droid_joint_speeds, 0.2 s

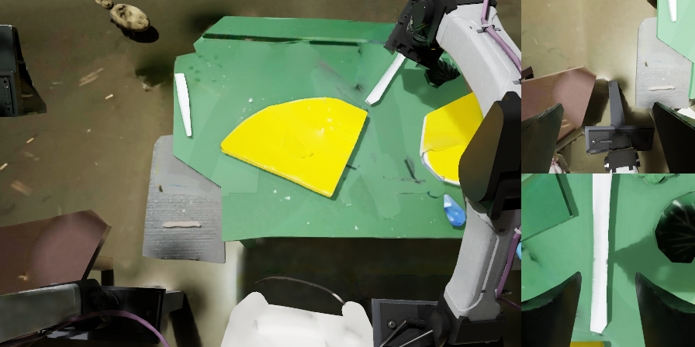R joints 7 134 115 -45 17 33, 534 -273 59, 46 -24 -86, -49 -87 -2, 52. L joints 12 86 110 -87 6 10, 279 355 309, 47 -1 -88, 0 -100 2, 87. Camera 66 -12 739, 28 5 -96, 4 -100 -4

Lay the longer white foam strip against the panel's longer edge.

[0.01, 0.14, 0.16, -0.04, 0.06, 0.07, 0.40, 0.00, 0.00, 0.00, 0.00, 0.00, 0.00, 0.00]
